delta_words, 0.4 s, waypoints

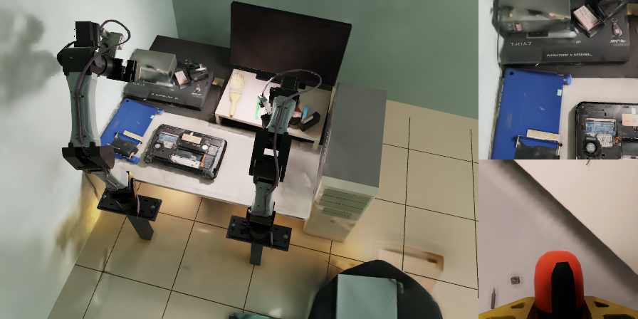R 115 1155 808, -14 96 25, 90 2 44, 22. L -365 909 854, 16 78 60, 97 -2 -23, 94. Camera 1284, 0 86 51, 100 0 0

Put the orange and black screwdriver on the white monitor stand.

R left 60 down 1 away 108 tipaway 1 cw 27 tipright 1 close 22 L right 0
